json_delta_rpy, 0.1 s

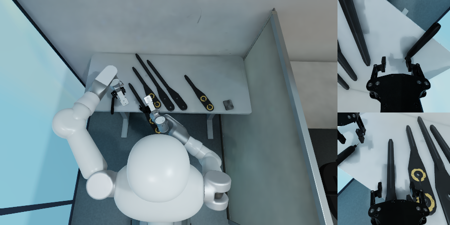R 516 140 47, 71 49 -50, 57 -82 0, 66. L 554 312 92, 8 4 -100, -58 82 -1, 46. Camera -4 -19 1202, 38 0 -93, 5 -100 2

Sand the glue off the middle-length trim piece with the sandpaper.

{"right": {"position": {"x": 0.4, "y": -29.8, "z": -3.0}, "rotation": {"roll": -0.4, "pitch": 0.0, "yaw": -1.0}, "grip": 1.00}, "left": {"grip": 0.66}}
